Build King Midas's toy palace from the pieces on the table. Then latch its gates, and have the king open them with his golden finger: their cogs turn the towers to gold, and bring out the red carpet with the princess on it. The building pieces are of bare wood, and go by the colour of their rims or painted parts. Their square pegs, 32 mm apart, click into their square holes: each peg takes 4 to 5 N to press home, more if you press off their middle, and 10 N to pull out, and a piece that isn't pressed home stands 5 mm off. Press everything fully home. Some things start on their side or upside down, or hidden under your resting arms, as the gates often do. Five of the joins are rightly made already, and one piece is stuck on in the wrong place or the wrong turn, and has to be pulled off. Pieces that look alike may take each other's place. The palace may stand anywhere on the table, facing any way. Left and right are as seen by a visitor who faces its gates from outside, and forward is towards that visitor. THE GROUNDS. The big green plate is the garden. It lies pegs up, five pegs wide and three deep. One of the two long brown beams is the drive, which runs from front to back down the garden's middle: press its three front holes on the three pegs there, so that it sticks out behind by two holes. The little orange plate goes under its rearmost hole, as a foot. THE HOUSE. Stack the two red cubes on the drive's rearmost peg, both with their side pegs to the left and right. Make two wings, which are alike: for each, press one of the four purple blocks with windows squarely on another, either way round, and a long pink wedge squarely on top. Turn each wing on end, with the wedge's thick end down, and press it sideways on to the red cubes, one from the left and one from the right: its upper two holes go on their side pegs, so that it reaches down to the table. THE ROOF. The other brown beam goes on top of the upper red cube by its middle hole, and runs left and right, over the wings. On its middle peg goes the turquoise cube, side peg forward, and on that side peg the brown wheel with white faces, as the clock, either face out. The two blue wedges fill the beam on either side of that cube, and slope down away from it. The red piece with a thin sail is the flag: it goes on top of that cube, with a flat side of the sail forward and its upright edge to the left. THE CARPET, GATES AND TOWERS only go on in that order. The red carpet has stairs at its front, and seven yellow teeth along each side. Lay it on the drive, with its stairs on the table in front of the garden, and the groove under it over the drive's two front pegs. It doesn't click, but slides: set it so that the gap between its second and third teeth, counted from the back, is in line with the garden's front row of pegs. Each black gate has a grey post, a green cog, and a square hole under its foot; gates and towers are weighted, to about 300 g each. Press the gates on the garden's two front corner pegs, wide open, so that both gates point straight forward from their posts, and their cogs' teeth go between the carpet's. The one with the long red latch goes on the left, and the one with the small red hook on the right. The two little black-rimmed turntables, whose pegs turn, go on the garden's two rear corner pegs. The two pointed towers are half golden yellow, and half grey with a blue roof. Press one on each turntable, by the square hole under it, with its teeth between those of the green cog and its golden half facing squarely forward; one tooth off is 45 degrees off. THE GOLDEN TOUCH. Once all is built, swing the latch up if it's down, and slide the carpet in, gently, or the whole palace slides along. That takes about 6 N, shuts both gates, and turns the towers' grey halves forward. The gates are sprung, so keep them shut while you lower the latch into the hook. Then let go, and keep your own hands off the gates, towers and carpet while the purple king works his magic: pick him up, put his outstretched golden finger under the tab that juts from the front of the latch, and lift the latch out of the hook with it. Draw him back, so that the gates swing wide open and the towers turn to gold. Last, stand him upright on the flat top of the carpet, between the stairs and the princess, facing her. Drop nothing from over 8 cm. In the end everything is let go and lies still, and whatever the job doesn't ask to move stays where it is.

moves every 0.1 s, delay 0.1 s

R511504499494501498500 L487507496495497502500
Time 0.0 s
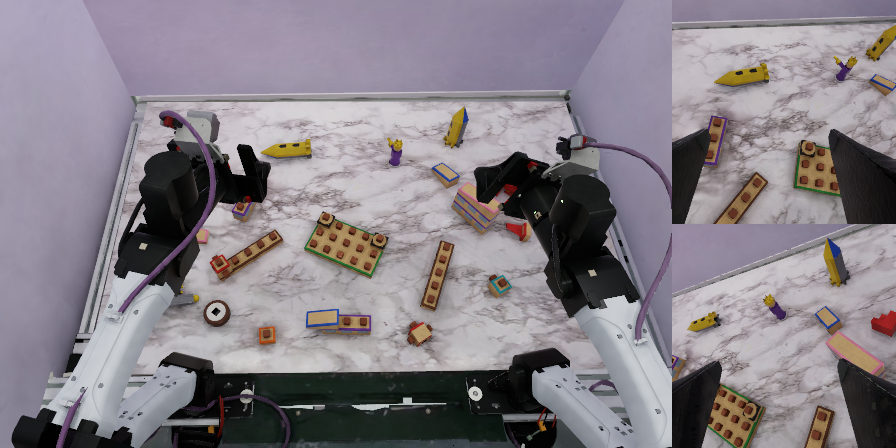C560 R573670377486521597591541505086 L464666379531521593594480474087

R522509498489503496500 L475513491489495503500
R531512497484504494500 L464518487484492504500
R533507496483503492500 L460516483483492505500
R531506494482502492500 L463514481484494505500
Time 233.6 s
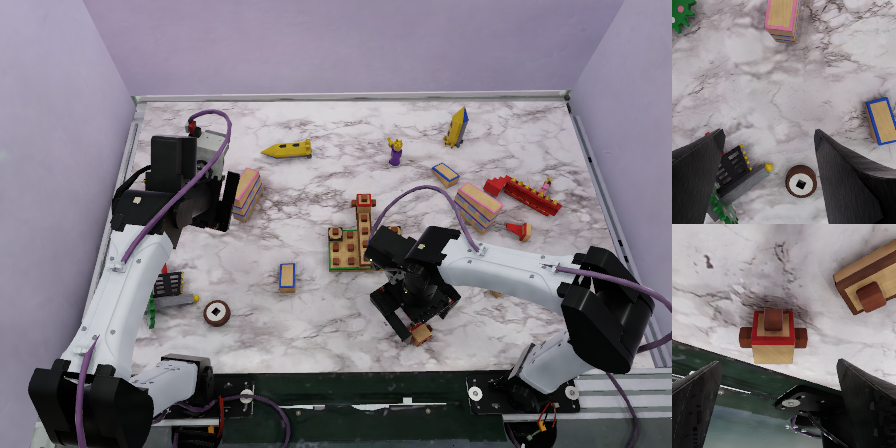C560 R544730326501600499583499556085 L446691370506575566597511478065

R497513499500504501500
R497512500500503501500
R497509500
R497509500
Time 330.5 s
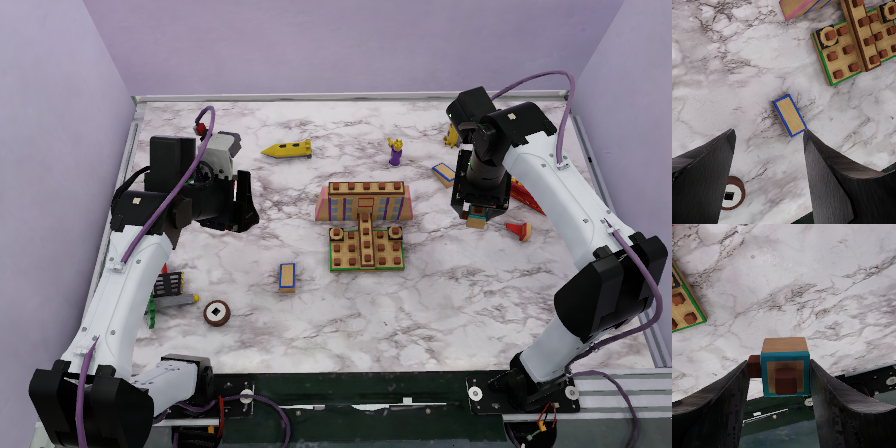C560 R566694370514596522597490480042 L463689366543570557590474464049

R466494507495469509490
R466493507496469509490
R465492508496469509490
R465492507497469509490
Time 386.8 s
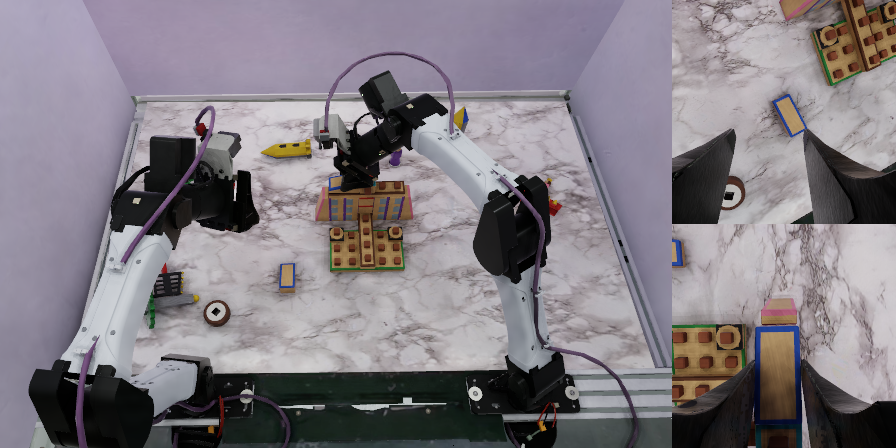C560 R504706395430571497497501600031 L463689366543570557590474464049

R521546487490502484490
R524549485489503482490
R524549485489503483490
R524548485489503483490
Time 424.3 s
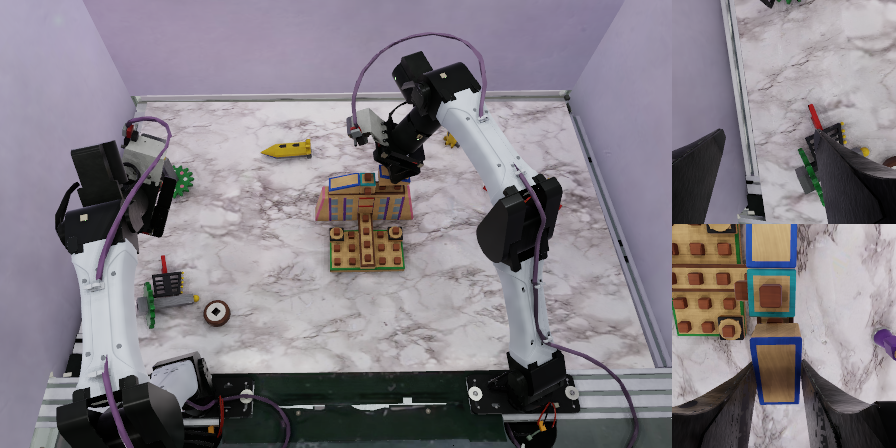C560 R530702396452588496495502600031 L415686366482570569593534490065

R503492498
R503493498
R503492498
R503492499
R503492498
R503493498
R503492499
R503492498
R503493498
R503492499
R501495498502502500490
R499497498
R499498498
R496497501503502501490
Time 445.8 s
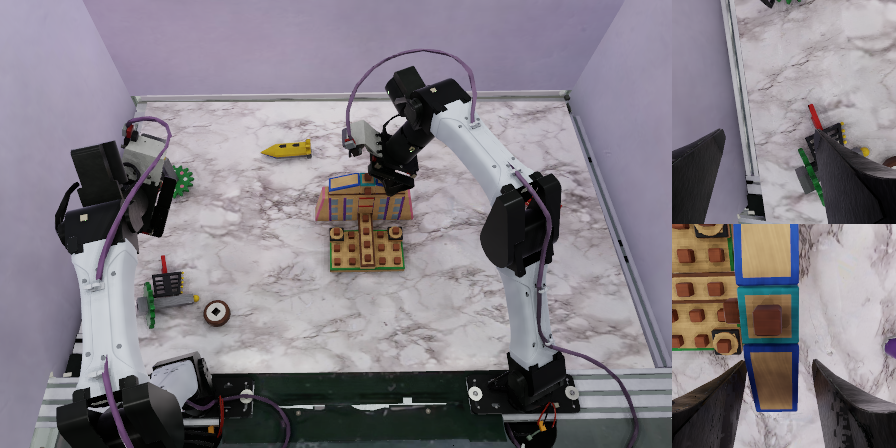C560 R528710396453588497498502600048 L415686366482570569593534490065

R500477501
R503466500
R507460498501501498500
R524473491500503493516
R538486488499505488516
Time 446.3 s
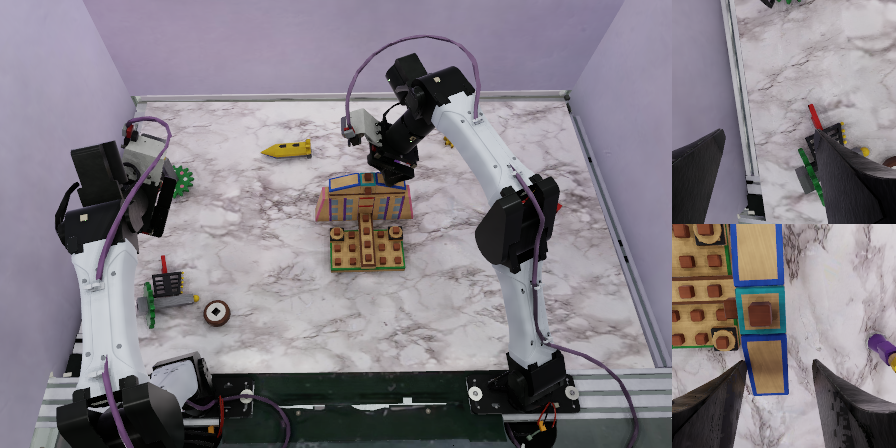C560 R527702398452588500498499600050 L415686366482570569593534490065

R545498484498505485512
R553496486500506484500
R555489489504506485500
R557487490506506485500
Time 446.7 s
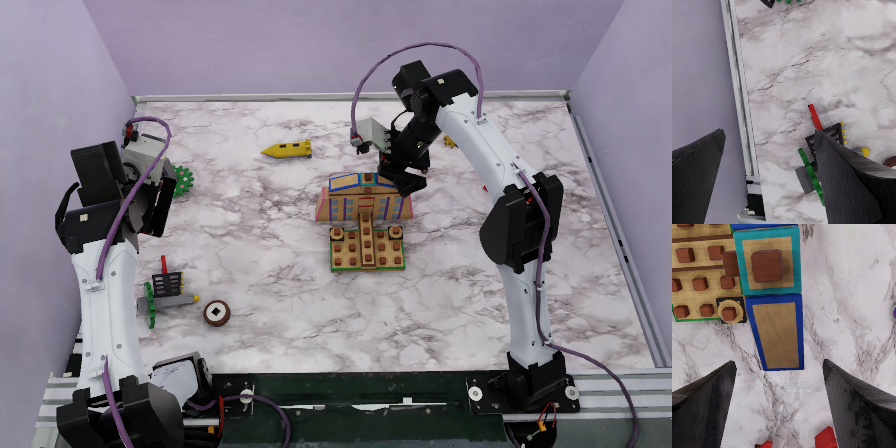C560 R537707395464593496502506600064 L415686366482570569593534490065

R544484495507504489500
R543487498507504488500
R544491499507503487500
R551495495505504485500
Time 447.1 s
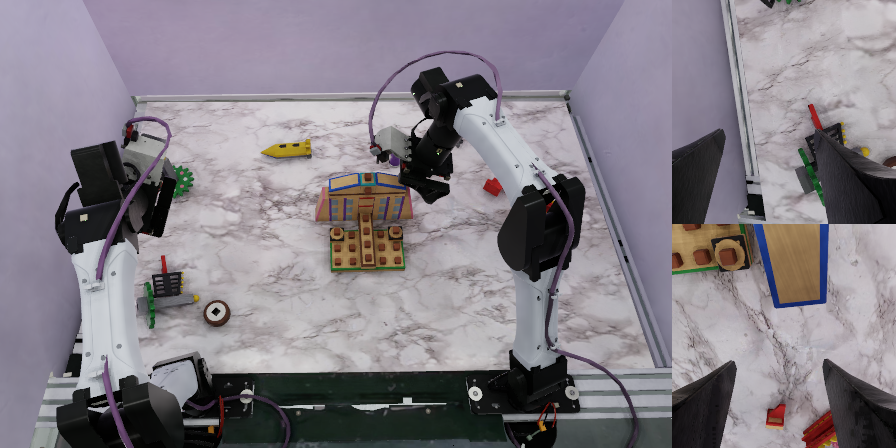C560 R549708392475597497508505600064 L415686366482570569593534490065

R544491496506503488500
R545489498506503487500
R546489497506503486500
R551492495505503485500
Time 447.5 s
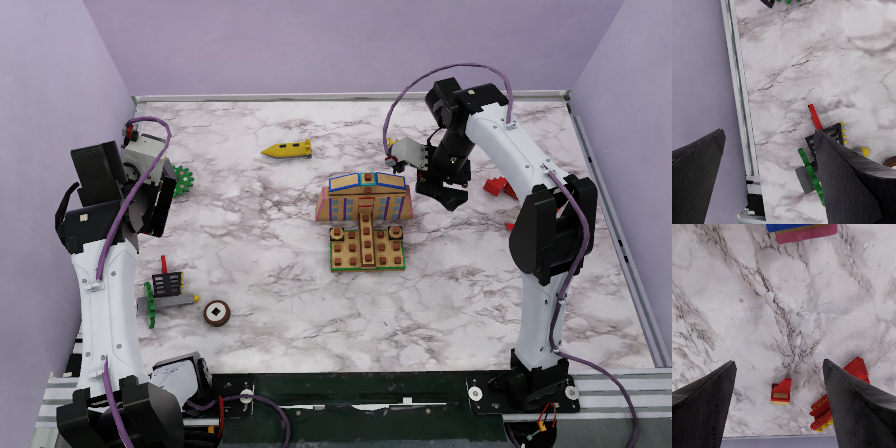C560 R561712390487599498512504599064 L415686366482570569593534490065

R544491495504502487500
R545490496504502486500
R546490496503502486500
R551493493502502484500
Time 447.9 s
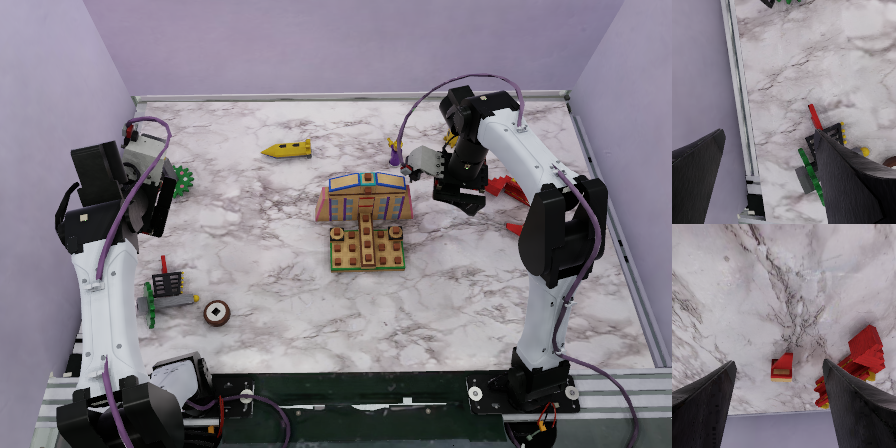C560 R573715388498600497515503599064 L415686366482570569593534490065

R544490494502502487500
R545491494502501486500
R545491494502500485500
R551494491501500484500
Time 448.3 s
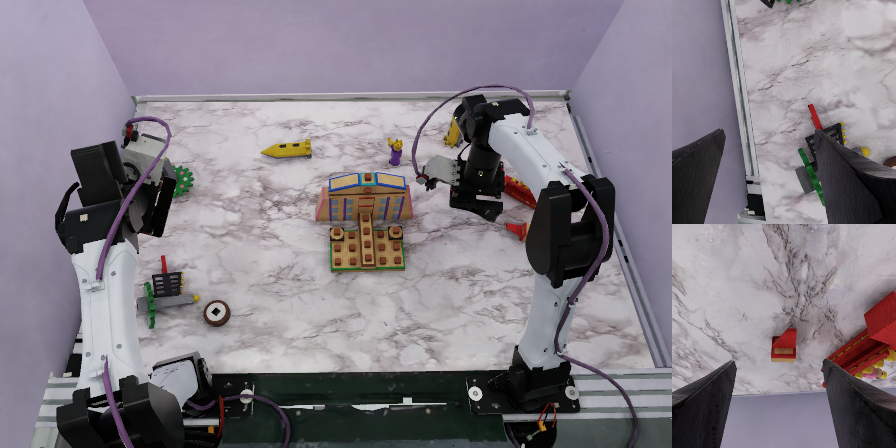C560 R584718386509599494518504598064 L415686366482570569593534490065

R543492494502501486500
R538497496502500488500
R530500499503499490500
R527503498503499492500
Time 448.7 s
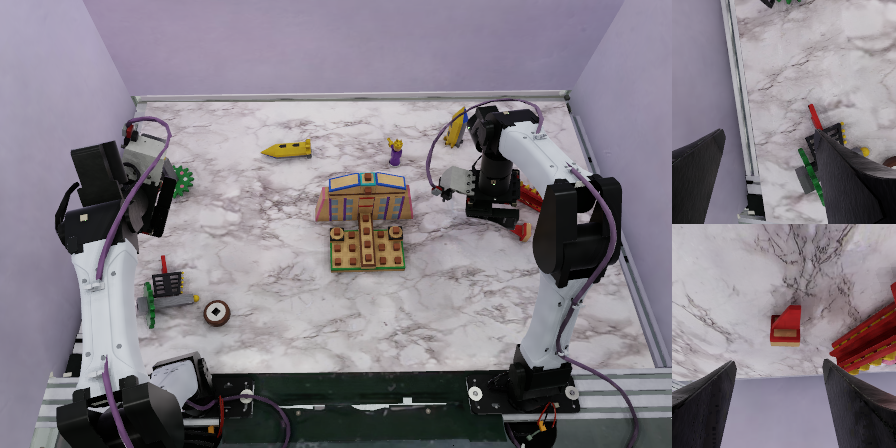C560 R594722384519598491520505598064 L415686366482570569593534490065

R523499499503499493500
R519497501504499495500
R515496502504499495500
R513497501503499496500
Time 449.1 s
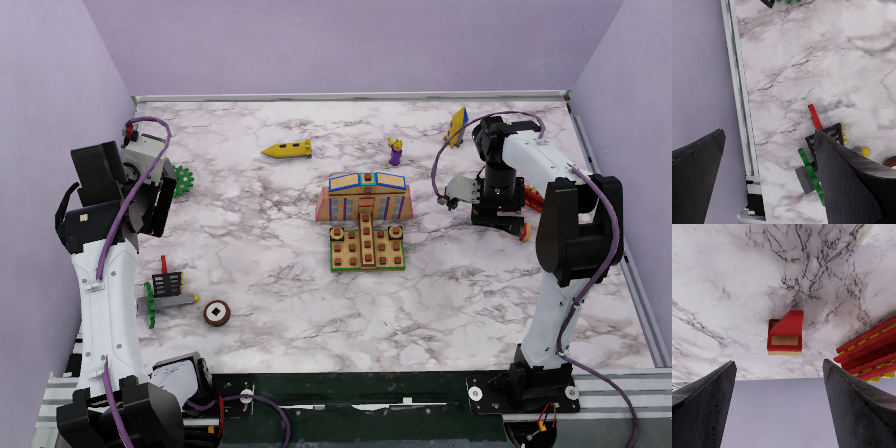C560 R599727383522597491520504598064 L415686366482570569593534490065

R513496500503499496500
R512494500503500496500
R512494499502500496500
R512494499502500496500
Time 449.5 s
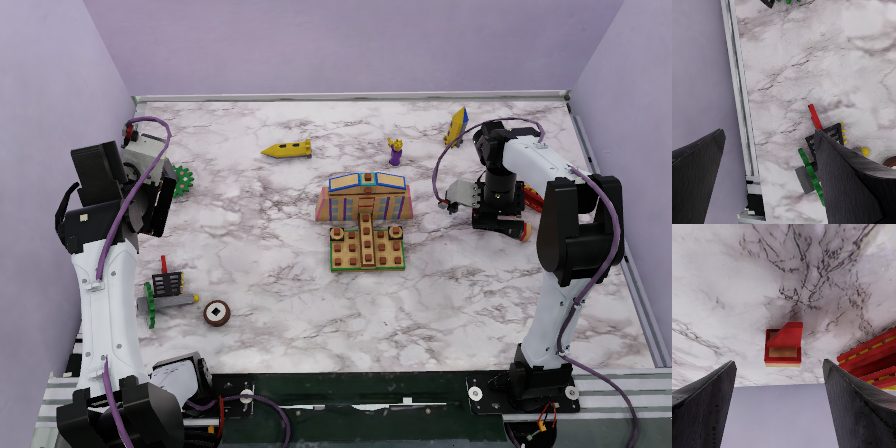C560 R600730383522597492520503598064 L415686366482570569593534490065

R512495499502499496500
R512495498501499496500
R511492498501499496500
R510490499502500496500
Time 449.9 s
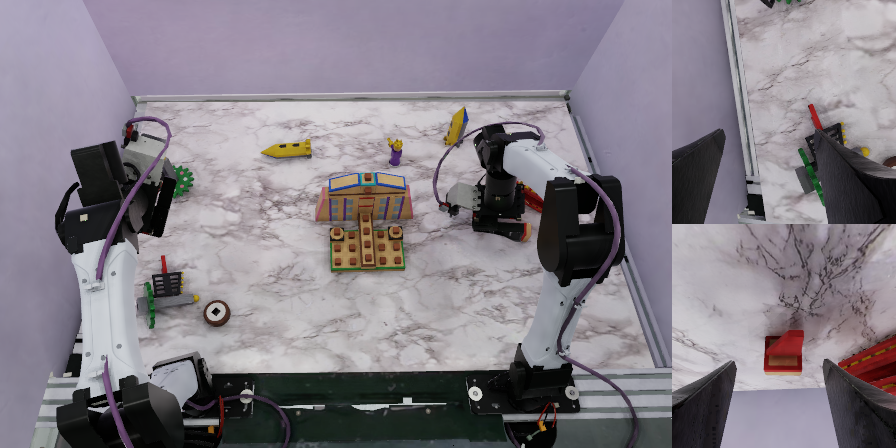C560 R600732383522597493520503598064 L415686366482570569593534490065

R510489499501500496500
R510488498501500496500
R510487498501500496500
R510487498501500496500
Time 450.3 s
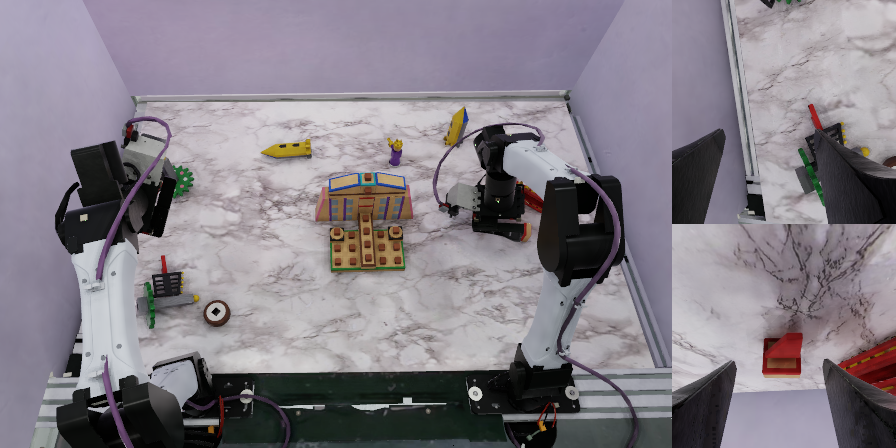C560 R600733383522597493520502598064 L415686366482570569593534490065

R510487498501500496500
R510487498501500496500
R508488498501500497500
R505489498
R502492498
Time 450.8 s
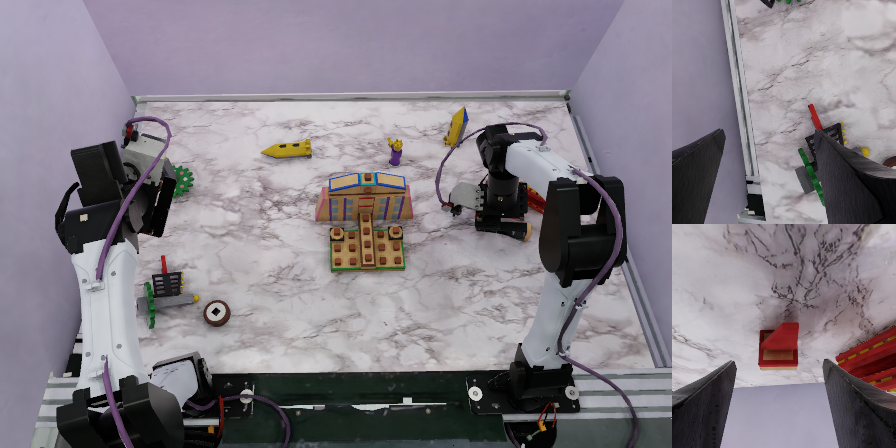C560 R602731383525597494520501598064 L415686366482570569593534490065

R501495497
R501496496
R501497496
R501497496
R500496496
R500496496
R500497496
R500497496
R500497496
R500497496
R500497496
R500497496
R500497497
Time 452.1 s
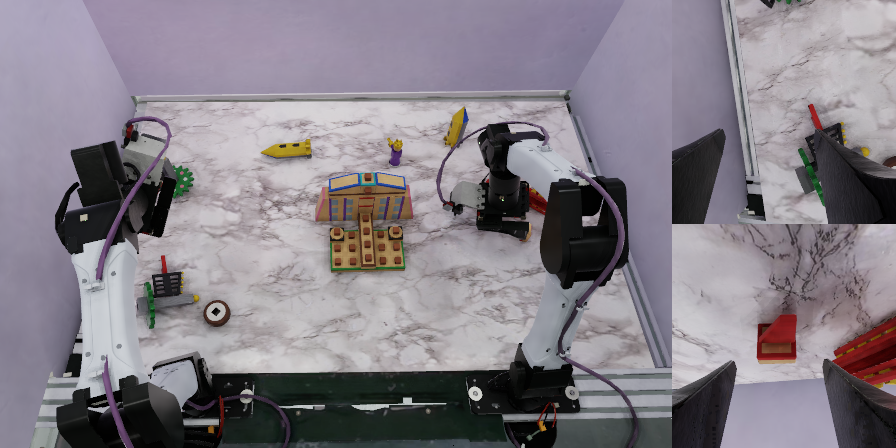C560 R603730383525597495520500598064 L415686366482570569593534490065

R500498498
hold
hold
hold
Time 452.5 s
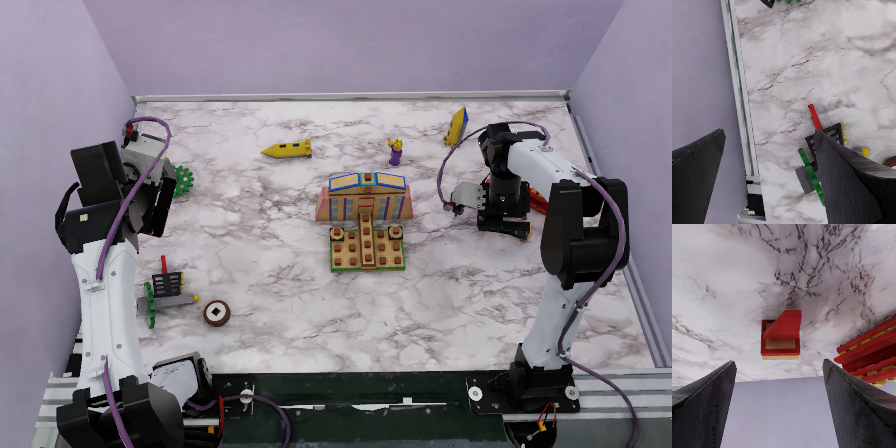C560 R603730382525597494520501598064 L415686366482570569593534490065

hold
R503507501499502499500
R506512500498503498500
R507513500498503498500
R507517500498503499500
R505521500
R504524500
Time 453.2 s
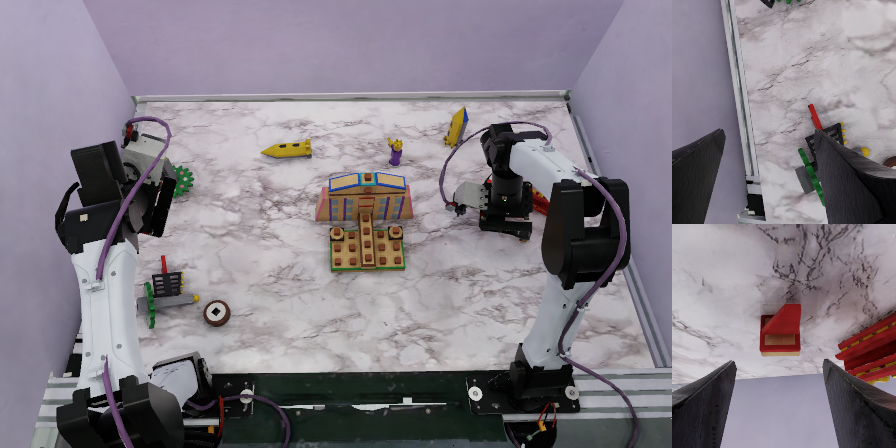C560 R604730382526596494521501598064 L415686366482570569593534490065

R502522502
R502521503
R503520504
R503522503
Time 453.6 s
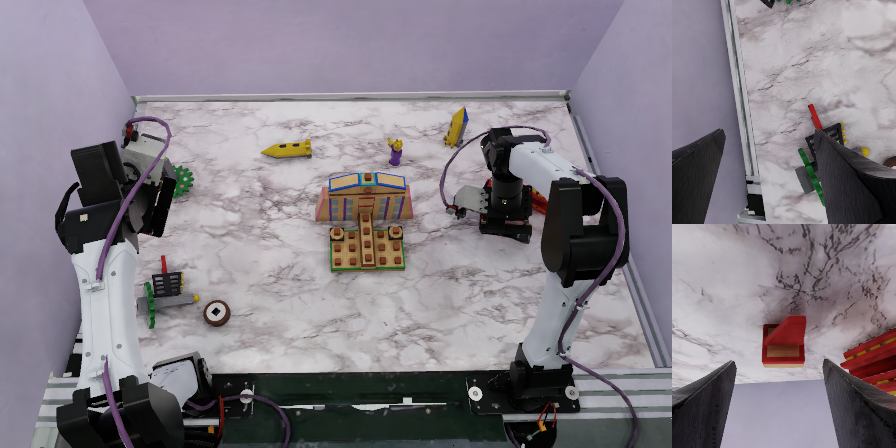C560 R605732382526596493522502598064 L415686366482570569593534490065

R503522502
R502520502
R502517503
R501515503
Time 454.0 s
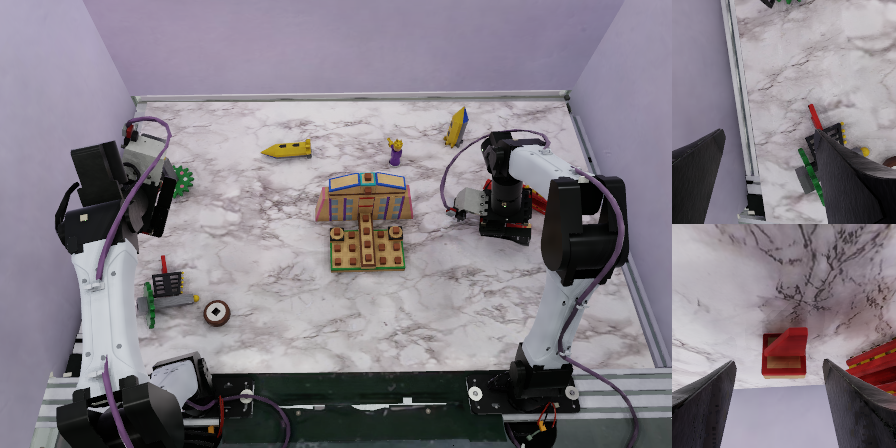C560 R606734381526596492522502598064 L415686366482570569593534490065

R501514503
R501514502
R501514502
R501514502
R501514502
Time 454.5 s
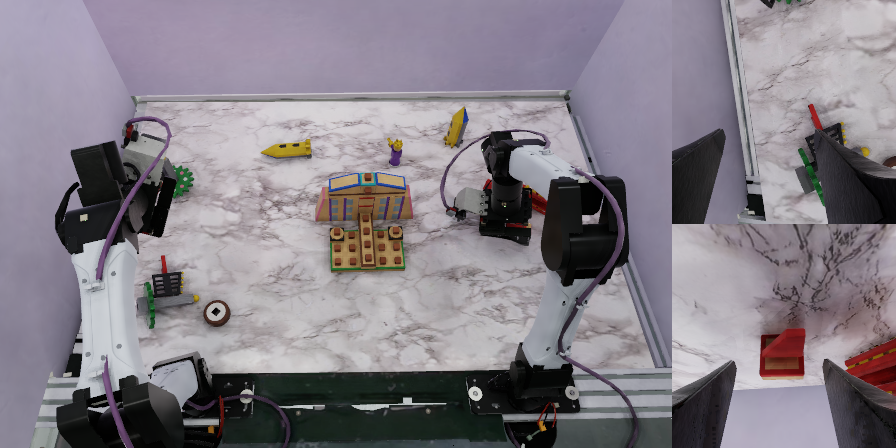C560 R606735382526596493522501597064 L415686366482570569593534490065

R501512501
R501507501
R501502501
hold
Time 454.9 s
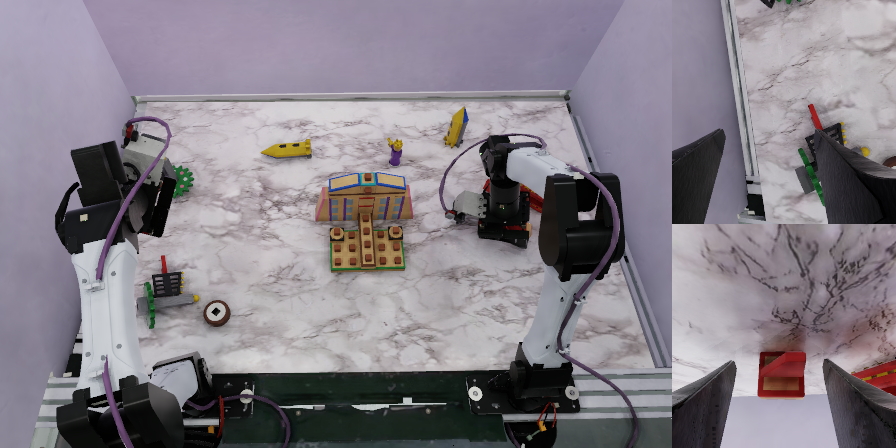C560 R606738382526596491523503597064 L415686366482570569593534490065

hold
hold
hold
R500499500501500500460
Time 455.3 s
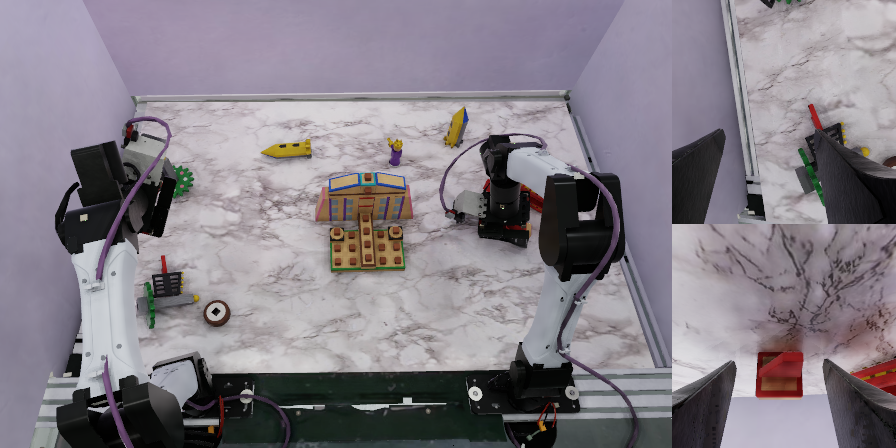C560 R606738382526596492523502597064 L415686366482570569593534490065

R500499500501500500460
R500499500500500500460
R500498501501500500469
R500498501501500500469
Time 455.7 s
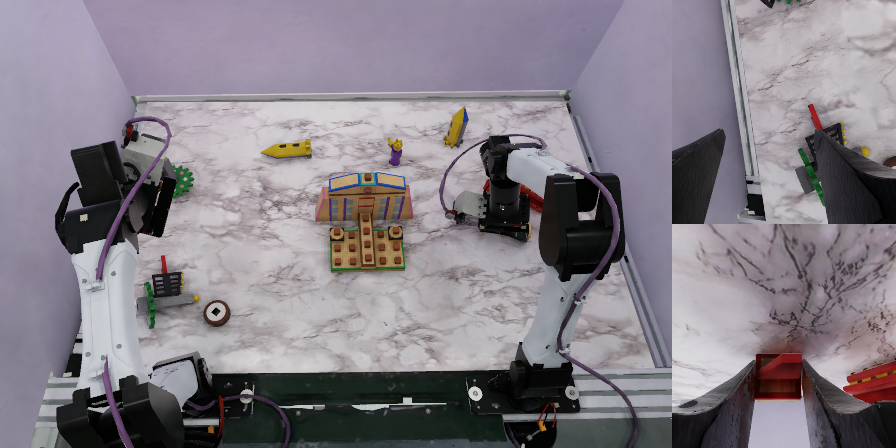C560 R606738382526596492523502597031 L415686366482570569593534490065

R499498501501500500469
hold
R500498501
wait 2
R499488502
R499478502
R498464502504503502490
R497450502508506505490
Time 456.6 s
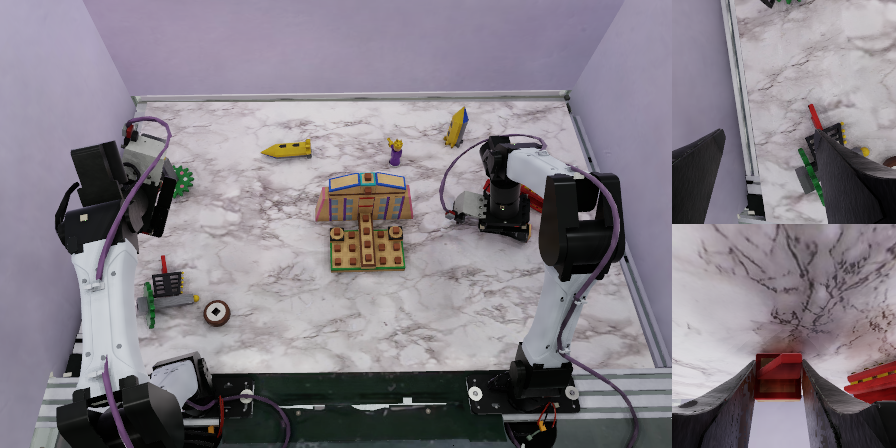C560 R606738382526596491523503597031 L415686366482570569593534490065

R494452503513511509490
R491458502517515513490
R488473502518517515490
R485485502518517517490
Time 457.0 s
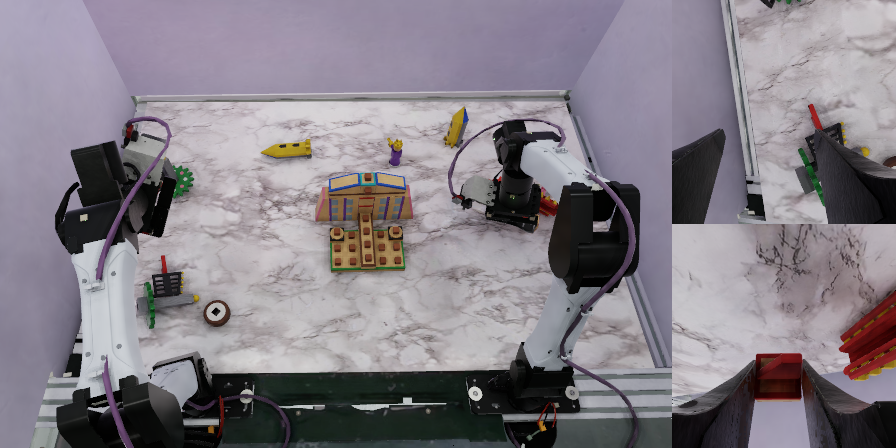C560 R606727383521598499531494595031 L415686366482570569593534490065

R484493503518517518490
R483494506519516519490
R483492511521516519490
R482490514523516520490
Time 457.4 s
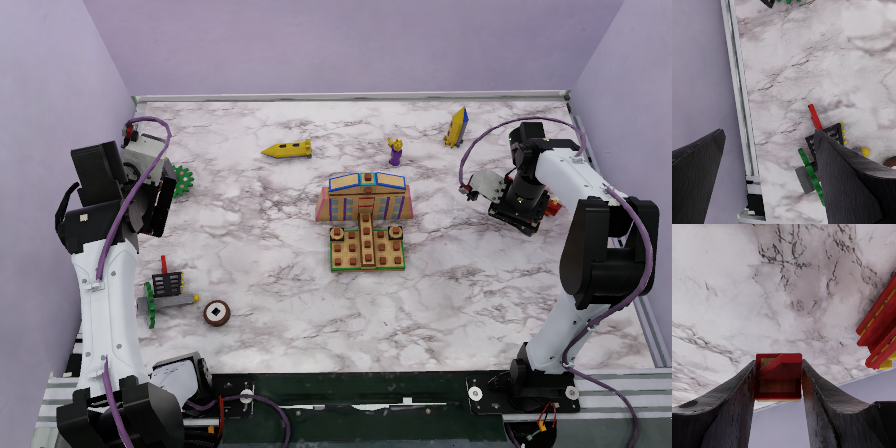C560 R605727380509599508546488588031 L415686366482570569593534490065

R481489516524515521490
R481489517524515521490
R481488519524514522490
R480487520525513522490
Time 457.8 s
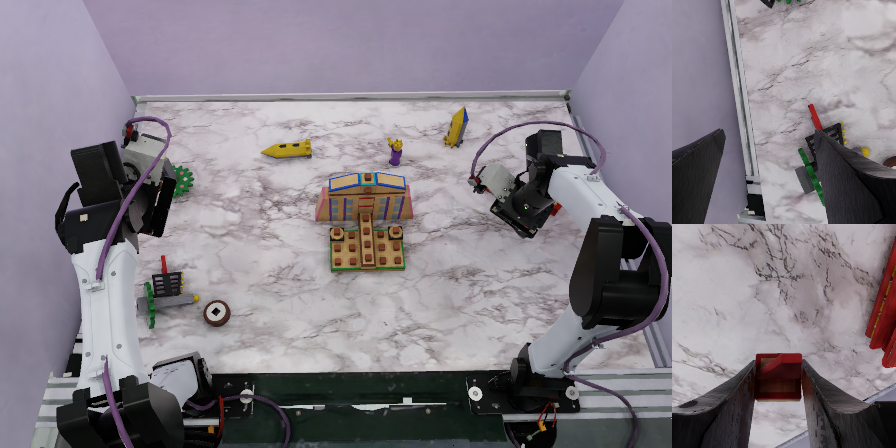C560 R602727380497597524561483577031 L415686366482570569593534490065

R480485521525512523490
R480484522525511523490
R480481525526509524490
R480481525527508524490
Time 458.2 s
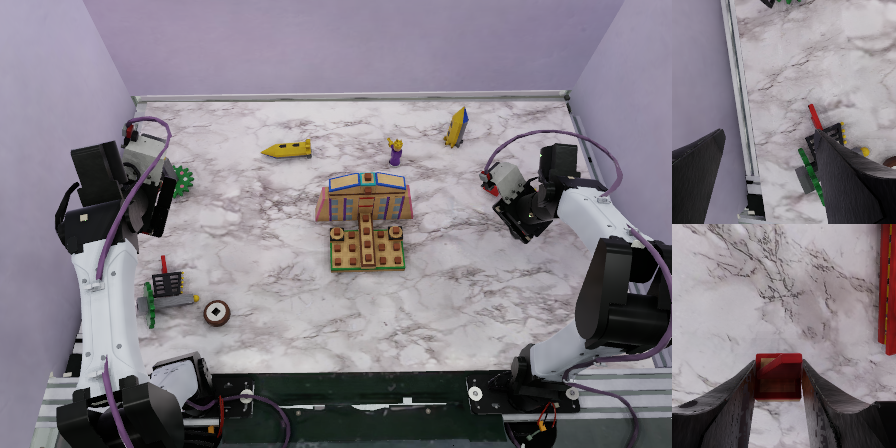C560 R599728380485590540574483565031 L415686366482570569593534490065

R480480524527507524490
R479477524528506524490
R479474526528504525490
R479472526529502525490
